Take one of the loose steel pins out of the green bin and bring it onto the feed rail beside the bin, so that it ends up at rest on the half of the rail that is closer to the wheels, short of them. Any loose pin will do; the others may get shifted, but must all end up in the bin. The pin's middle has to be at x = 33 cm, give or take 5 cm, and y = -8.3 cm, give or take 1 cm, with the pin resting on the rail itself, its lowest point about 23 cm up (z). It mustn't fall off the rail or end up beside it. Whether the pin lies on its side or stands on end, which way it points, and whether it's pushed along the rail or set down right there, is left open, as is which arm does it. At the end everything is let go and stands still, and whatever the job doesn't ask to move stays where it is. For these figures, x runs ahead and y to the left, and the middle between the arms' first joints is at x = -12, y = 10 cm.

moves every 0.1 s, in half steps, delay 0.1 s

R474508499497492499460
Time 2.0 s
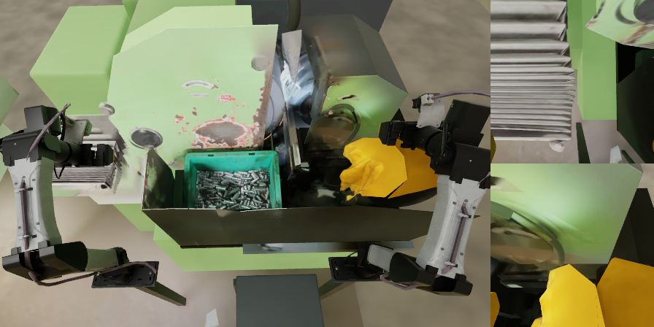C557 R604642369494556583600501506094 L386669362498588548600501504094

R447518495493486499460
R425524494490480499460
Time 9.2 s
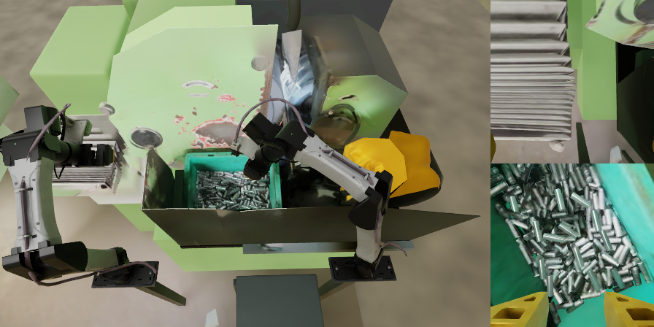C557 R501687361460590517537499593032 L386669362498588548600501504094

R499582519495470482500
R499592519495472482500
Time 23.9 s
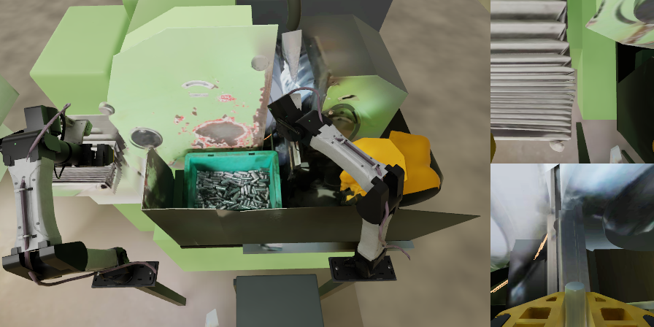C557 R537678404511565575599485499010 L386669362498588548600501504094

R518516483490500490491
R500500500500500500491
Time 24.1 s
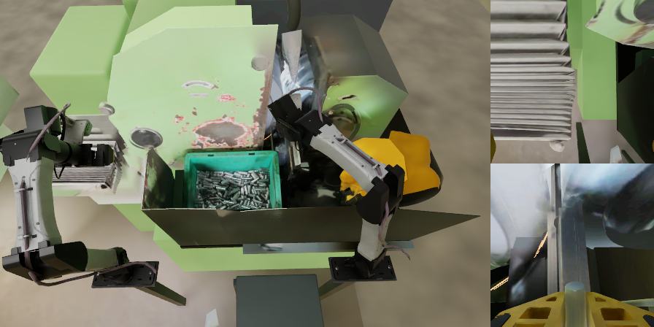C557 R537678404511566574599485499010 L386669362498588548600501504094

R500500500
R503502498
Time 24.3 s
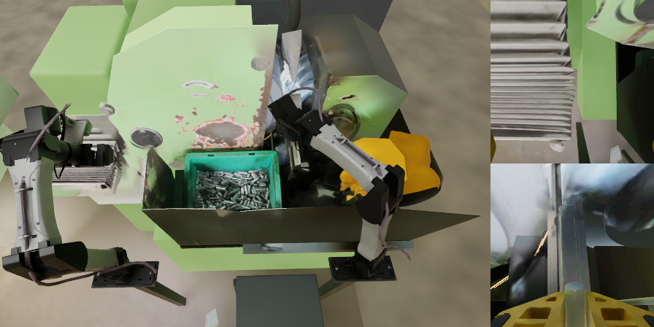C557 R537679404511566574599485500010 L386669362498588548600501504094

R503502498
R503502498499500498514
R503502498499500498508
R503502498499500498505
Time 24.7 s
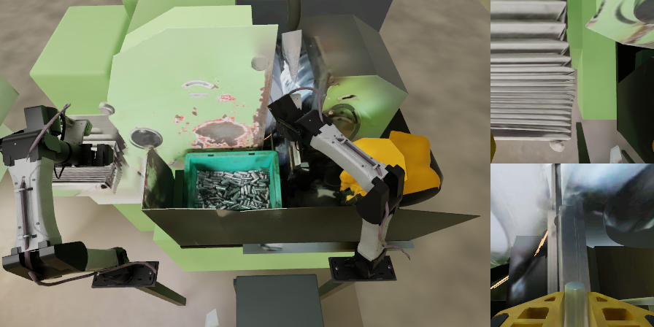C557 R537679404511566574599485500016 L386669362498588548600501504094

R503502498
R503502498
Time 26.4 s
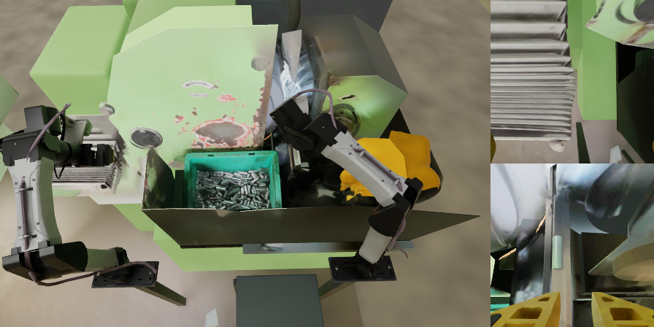C557 R539665389511564576598482502018 L386669362498588548600501504094

R495480491505498504500
R493480492506498506500
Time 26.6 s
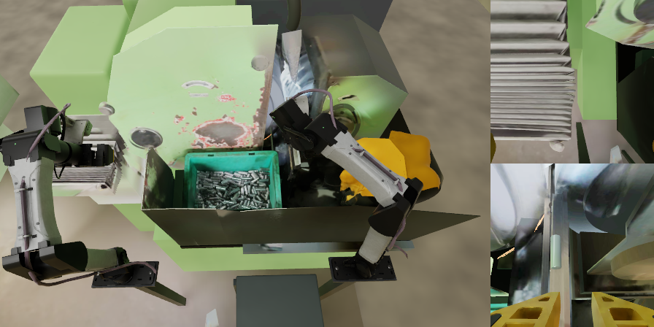C557 R539665388511564576598481501018 L386669362498588548600501504094

R493482492506498506500
R493480492506498506500
R493482492506498506500
R493482492506498506500
R493482492506498506500
R493482492504498507500
R493482492504498507500
R493482492503498505500
R493482492503498505500
R493482492506498506500
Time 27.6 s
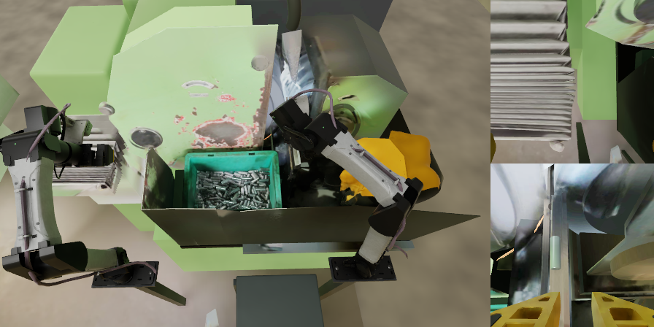C557 R539665389511564576598481501018 L386669362498588548600501504094

R493484492503498505500
R493486492503498505500
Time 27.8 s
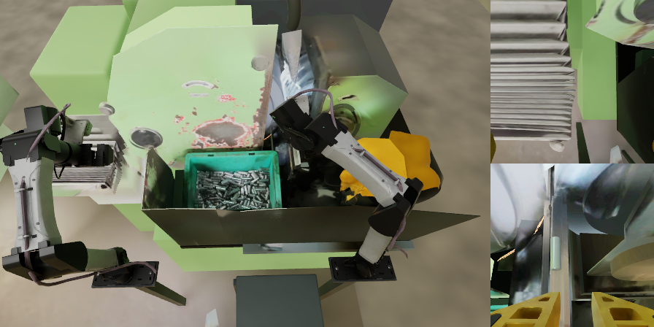C557 R539665389511563577598482501018 L386669362498588548600501504094

R493484492503498505500
R493484492503498505500
R493484492503498505500
R493484492503498505500
R493484492503498505500
R496486493
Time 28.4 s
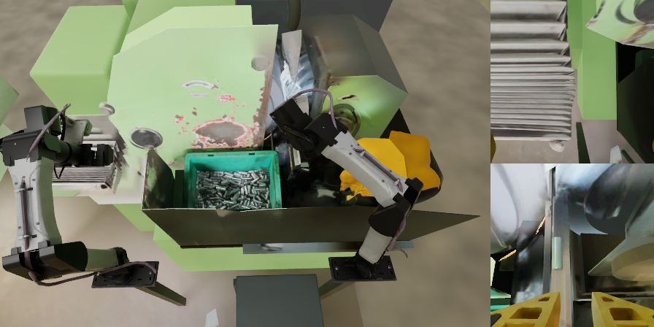C557 R539664388510563577598482501018 L386669362498588548600501504094

R500490496
R501492497
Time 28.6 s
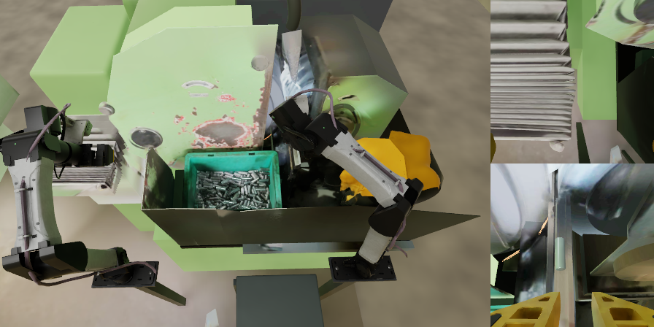C557 R538664388510563577599483501018 L386669362498588548600501504094

R501492497
R501494497
R501494497
R501494497
R501494497
R501494497
R501494497
R501494497
R501494497
R501494497
R501494497
R501496497
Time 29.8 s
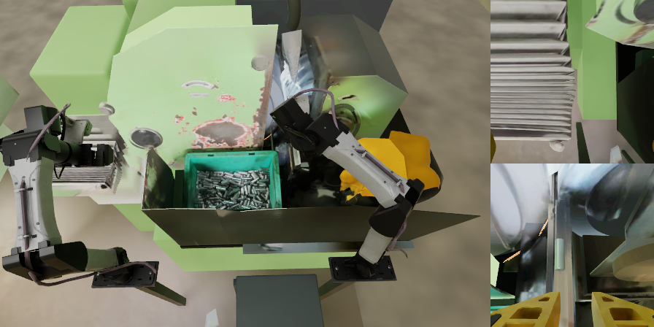C557 R538663388509563577599484501018 L386669362498588548600501504094

done
